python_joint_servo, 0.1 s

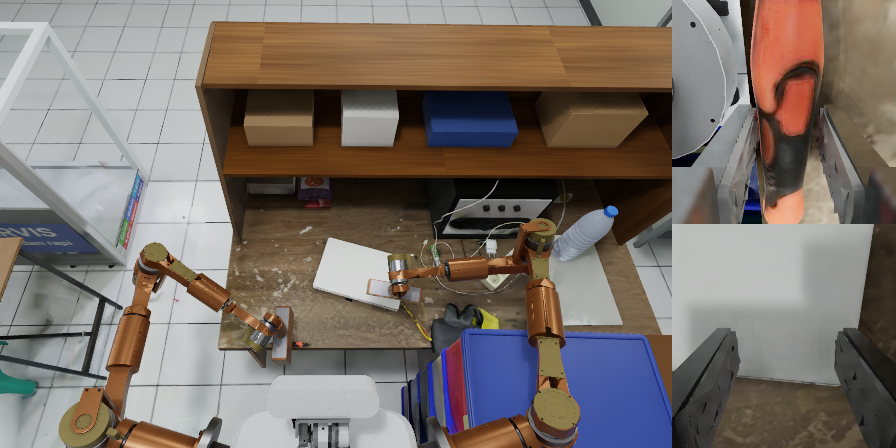R joints -3 62 6 -107 54 88 105, 427 -208 94, 29 -5 -95, -19 -98 0, 33. L joints -6 72 19 -116 -63 65 150, 285 119 17, 0 -7 -100, 100 -2 0, 20. Camera -6 -6 1338, 48 -2 -88, -1 -100 2
right.servo_j([-0.050, 1.077, 0.107, -1.869, 0.951, 1.528, 1.841])
right.gripper.move(0.033)
left.servo_j([-0.099, 1.265, 0.328, -2.027, -1.101, 1.131, 2.616])
left.gripper.move(0.020)

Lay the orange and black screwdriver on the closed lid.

right.gripper.move(0.032)
left.servo_j([-0.099, 1.265, 0.328, -2.027, -1.102, 1.131, 2.613])
left.gripper.move(0.012)
